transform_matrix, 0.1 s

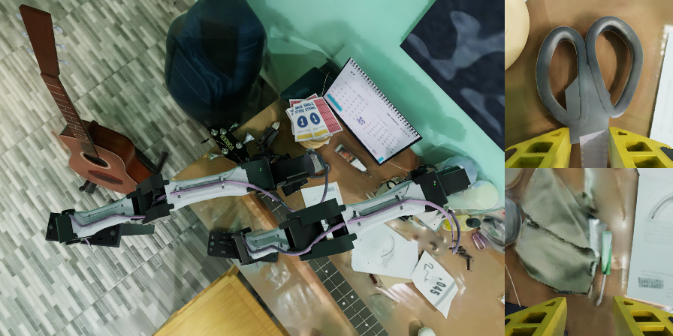R 159 -627 103, -5 -19 -98, -87 48 -5, 32. L 224 -369 20, 23 -48 -85, -85 -52 6, 25. Camera 53 -250 1044, 17 2 -99, 10 -99 0
right matrix: -0.485 -0.873 -0.048 0.159 -0.853 0.484 -0.194 -0.627 0.193 -0.053 -0.980 0.103; gripper: 0.032
left matrix: 0.464 -0.855 0.232 0.224 -0.712 -0.516 -0.477 -0.369 0.528 0.056 -0.848 0.020; gripper: 0.025

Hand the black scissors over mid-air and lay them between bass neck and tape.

right matrix: -0.485 -0.870 -0.088 0.150 -0.860 0.493 -0.134 -0.614 0.160 0.011 -0.987 0.095
left gripper: 0.000
